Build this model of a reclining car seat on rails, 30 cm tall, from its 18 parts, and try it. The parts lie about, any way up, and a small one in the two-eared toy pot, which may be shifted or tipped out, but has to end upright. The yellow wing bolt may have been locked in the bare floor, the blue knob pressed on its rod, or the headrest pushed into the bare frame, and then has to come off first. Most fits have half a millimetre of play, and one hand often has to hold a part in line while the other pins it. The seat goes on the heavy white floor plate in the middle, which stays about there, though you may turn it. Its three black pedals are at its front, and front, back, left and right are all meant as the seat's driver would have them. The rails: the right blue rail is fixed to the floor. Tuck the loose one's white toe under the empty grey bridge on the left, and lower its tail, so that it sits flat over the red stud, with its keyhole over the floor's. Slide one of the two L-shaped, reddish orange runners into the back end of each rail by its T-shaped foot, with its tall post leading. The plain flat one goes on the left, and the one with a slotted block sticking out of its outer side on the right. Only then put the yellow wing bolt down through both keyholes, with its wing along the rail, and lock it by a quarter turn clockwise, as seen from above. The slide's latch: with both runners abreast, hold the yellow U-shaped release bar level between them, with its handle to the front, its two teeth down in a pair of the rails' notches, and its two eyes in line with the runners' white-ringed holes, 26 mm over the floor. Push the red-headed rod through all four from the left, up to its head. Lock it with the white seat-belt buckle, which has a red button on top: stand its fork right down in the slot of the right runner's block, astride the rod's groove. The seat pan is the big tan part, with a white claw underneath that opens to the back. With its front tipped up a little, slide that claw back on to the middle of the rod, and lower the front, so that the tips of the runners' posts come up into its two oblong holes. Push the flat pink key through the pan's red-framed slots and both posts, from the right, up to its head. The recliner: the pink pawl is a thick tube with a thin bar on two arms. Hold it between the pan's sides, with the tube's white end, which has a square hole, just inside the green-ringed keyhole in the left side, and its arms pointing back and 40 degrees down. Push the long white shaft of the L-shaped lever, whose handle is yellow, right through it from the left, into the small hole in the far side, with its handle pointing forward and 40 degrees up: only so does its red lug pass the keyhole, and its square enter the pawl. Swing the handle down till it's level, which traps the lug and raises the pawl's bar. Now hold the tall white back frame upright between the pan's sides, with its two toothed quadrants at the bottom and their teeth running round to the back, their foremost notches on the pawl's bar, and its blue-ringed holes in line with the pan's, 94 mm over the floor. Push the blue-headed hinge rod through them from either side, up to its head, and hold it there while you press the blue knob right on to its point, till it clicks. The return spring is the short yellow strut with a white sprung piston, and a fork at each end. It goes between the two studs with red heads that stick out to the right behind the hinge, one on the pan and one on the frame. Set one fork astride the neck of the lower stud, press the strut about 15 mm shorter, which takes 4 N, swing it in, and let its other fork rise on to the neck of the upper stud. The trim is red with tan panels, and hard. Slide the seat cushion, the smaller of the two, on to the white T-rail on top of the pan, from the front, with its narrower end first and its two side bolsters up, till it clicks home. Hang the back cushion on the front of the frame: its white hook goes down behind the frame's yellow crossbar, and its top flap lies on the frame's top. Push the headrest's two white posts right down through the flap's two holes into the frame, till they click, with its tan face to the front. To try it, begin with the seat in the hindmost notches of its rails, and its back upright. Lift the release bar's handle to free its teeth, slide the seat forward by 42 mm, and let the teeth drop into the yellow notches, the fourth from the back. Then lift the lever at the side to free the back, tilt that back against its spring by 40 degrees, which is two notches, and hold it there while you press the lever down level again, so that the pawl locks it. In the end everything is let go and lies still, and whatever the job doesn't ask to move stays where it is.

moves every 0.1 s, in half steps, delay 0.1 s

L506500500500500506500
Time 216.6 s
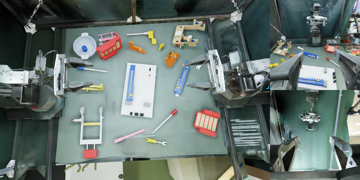C575 R539644304400501491509500400063 L460641306600497506506493400063

L510500501501500510500
L516492501501500520500
L520480501500500528500
L514474501500500534500
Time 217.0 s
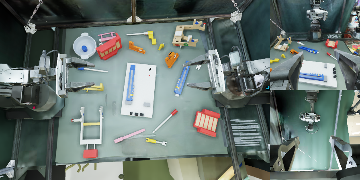C575 R539644304400501491509501400063 L462643306599511507508494400063

L510472501500502536500
L500470498500502536500
L492470496498502538500
L484468495498502538500
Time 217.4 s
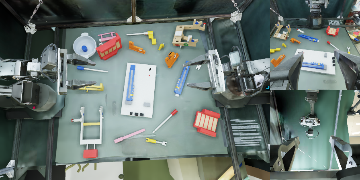C575 R539644304400501491509501400063 L462641306594535506508496400063

L476466497498502536500
L466464494500502536500
L460462494500502536500
L450460491500504536500
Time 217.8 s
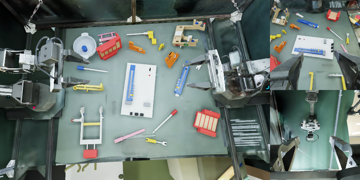C575 R539644304400501491509501400063 L456637306582557506509497400063

L447458489498504536500
L437456488498504538500
L435458488500506536500
L455466489501506522500
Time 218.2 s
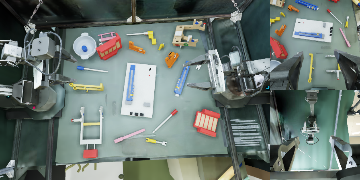C575 R539644304400501491509501400063 L445632305565575504509498400063

L463470490499504516500
L466474492499504514500
L466472492499504514500
L472476492499504512500
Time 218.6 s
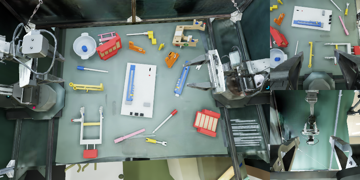C575 R539644304400501491509501400063 L438629304557582503508498400063

L478478495500504508500
L486482495
L488484495500502502500
L488482495500502502500
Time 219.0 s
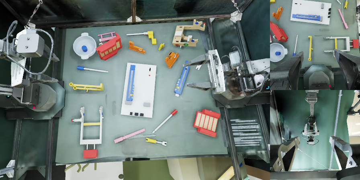C575 R539644304400501491509501400063 L435628304552585502507499400063

L486482495500502504500
L486482495500502504500
L490484495
L496486498
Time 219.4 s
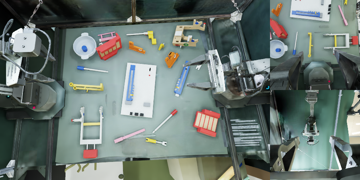C575 R539644304400501491509501400063 L432626303549587502506499400063

L500490496
L500490498
L502490496
L502490496
L502490496
L502490498
L502490498
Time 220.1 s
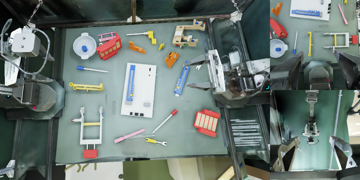C575 R539644304400501491509501400063 L432626303549587502506499400063

L500492498
L502494498
L500492498
L500492498
L500492498
L502492498
L502492498
L502494498
L502494498
L500494498
L502496498
L518488499
L534484500500500496500
L558478504499500492500
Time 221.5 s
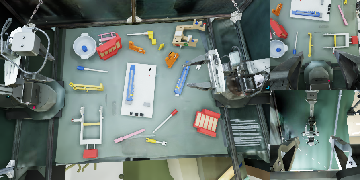C575 R539644304400501491509501400063 L434625303549587502506499400063

L574474507499498488500
L570474506501498488500
L574474509501498486500
L578474509501498486500
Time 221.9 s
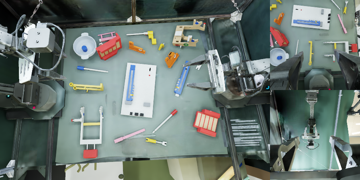C575 R539644304400501491509501400063 L446622304554584502506499400063

L577472511501498486500
L577474511501498486500
L579474515499496484500
L577476515499496484500
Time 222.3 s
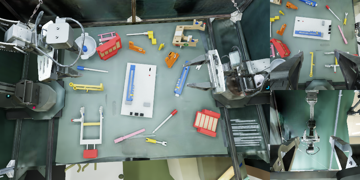C575 R539644304400501491509501400063 L461620306559581503507499400063

L577476515501496484500
L579476513501498484500
L577476513501498484500
L569478512501496486500
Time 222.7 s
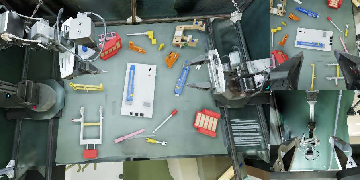C575 R539644304400501491509501400063 L475619308564577504508499400063

L559480514501496486500
L547478513501498486500
L539478512499498488500
L530478508499498490500
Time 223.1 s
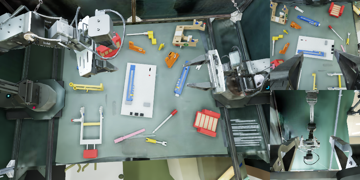C575 R539644304400501491509501400063 L485619310567574505509499400063

L520478507500498492500
L514478505500498492500
L514478505500498492500
L514478505501498490500
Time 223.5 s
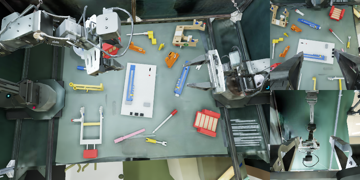C575 R539644304400501491509501400063 L489619311568573506509499400063

L514478505501498490500
L514476505501498490500
L510478505500500492500
L504476502499500492500
